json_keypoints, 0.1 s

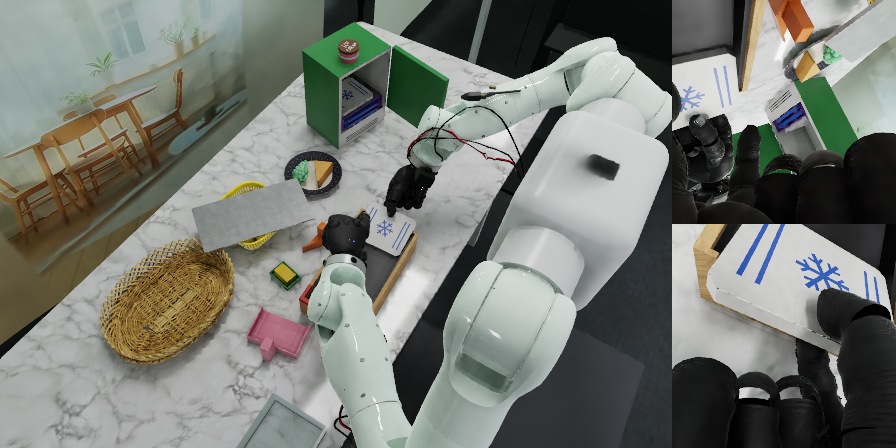R 326 -126 68, 24 94 -25, 0 26 97, 7, tips 12 -132 194, 5 -151 184, -9 -130 105, 7 -131 92, 23 -123 99. L 340 5 123, 14 -41 -90, 60 -69 41, 58, tips -43 109 208, -44 184 193, -21 130 100, -12 126 86, 11 123 92. Camera 24 545 1079, 32 -48 -82, -83 -55 0
{"right": {"points": [297.8, -238.8, 98.2, 326.0, -129.8, 54.5, 326.1, -122.7, 81.0], "thumb": [12.2, -132.3, 193.9], "index": [5.3, -151.3, 184.5], "middle": [-9.5, -130.2, 105.4], "ring": [6.8, -131.2, 92.5], "little": [23.3, -123.2, 99.1]}, "left": {"points": [323.8, 54.2, 230.7, 363.3, -22.2, 138.4, 316.8, 31.7, 106.8], "thumb": [-43.5, 108.8, 208.2], "index": [-43.5, 184.0, 192.9], "middle": [-20.7, 129.5, 99.8], "ring": [-11.7, 125.7, 85.6], "little": [10.8, 122.6, 92.0]}}

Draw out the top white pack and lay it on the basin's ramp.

{"right": {"points": [297.5, -239.0, 97.2, 325.7, -132.0, 45.8, 325.8, -120.7, 88.0], "thumb": [11.4, -131.6, 194.4], "index": [4.9, -152.4, 185.1]}, "left": {"points": [323.8, 54.3, 230.6, 363.7, -22.5, 138.5, 316.5, 32.1, 106.4], "thumb": [-43.0, 108.7, 208.2], "index": [-42.8, 183.2, 192.9]}}
